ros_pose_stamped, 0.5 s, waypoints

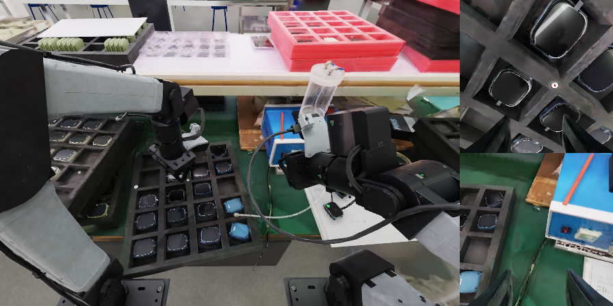R 240 -148 172, 74 25 -63, 32 -95 0, 47. L 280 139 76, 2 6 -100, -67 -74 -6, 46. Camera -62 2 516, 69 -2 -72, -1 -100 1
right_pose: {position: {x: 0.2396, y: -0.1479, z: 0.1720}, orientation: {x: -0.891, y: -0.144, z: -0.425, w: 0.070}}
right_gripper: {position: 0.0470}
left_pose: {position: {x: 0.2796, y: 0.1390, z: 0.0762}, orientation: {x: -0.934, y: 0.357, z: 0.000, w: 0.032}}
left_gripper: {position: 0.0457}

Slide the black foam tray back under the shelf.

right_pose: {position: {x: 0.2396, y: -0.1479, z: 0.1718}, orientation: {x: -0.891, y: -0.144, z: -0.425, w: 0.070}}
right_gripper: {position: 0.0466}
left_pose: {position: {x: 0.2610, y: 0.1176, z: 0.0863}, orientation: {x: -0.999, y: 0.017, z: 0.035, w: 0.008}}
left_gripper: {position: 0.0449}
